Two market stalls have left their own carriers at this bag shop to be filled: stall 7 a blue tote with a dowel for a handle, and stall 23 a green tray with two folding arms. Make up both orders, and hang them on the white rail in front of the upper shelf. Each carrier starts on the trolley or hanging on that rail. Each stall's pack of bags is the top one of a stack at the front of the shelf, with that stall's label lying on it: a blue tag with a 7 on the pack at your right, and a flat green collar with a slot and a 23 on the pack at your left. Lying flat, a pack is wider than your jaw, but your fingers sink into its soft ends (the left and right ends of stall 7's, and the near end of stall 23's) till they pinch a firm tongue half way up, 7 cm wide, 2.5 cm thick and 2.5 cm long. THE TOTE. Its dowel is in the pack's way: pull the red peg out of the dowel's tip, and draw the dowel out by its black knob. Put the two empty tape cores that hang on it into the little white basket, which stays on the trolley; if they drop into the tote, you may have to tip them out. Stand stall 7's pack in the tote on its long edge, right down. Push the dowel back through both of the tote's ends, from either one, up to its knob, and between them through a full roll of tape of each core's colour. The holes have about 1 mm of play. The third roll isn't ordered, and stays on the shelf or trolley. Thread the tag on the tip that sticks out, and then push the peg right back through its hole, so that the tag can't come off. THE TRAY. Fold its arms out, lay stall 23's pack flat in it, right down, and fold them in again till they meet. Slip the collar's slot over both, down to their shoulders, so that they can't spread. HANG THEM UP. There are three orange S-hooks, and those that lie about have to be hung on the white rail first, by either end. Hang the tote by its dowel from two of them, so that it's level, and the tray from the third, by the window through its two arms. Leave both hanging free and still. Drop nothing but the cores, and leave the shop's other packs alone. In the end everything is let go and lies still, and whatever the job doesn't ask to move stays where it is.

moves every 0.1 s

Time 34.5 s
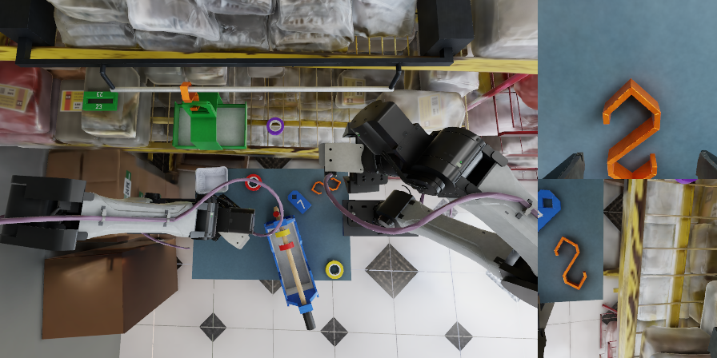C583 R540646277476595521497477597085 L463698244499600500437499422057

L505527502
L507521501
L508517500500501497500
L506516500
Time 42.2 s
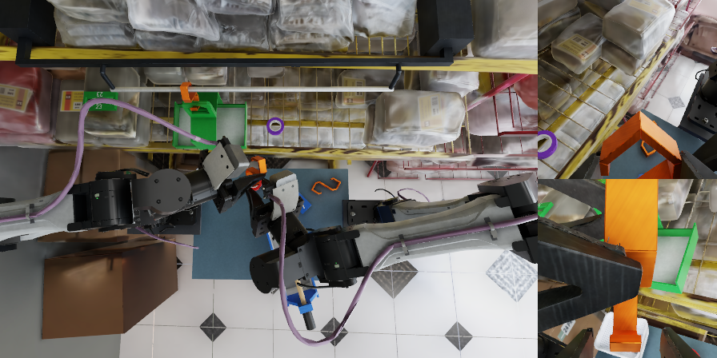C583 R489638262447540575584539538034 L492627268583542536547482413037

R499497499498499503500
R499497500498500502500
R499497500
R499498500
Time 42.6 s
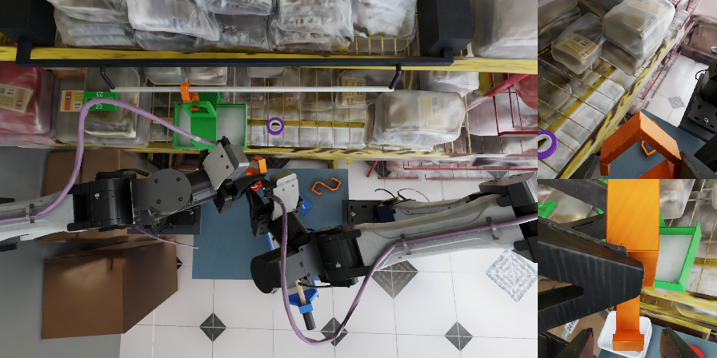C583 R489638262447541574583540538034 L492627268583542536547482413037

R500498500
R500498500
R500497500
R500498500
R500498500500500501466
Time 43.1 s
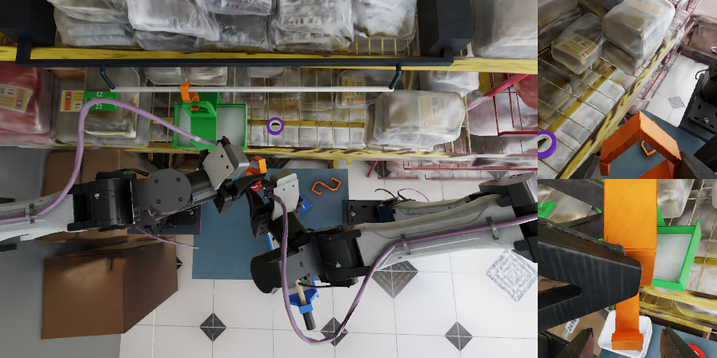C583 R489638262447541574583541538024 L492627268583542536547482413037

R499497500500500501466
R499497500500500501486
R499497500500500501487
R499497500500500501487
R499498500
R499498500
R499498500
R499498500
R499498500
R499498500
R499498500
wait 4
L500500500500500500520
L500500500500500500520
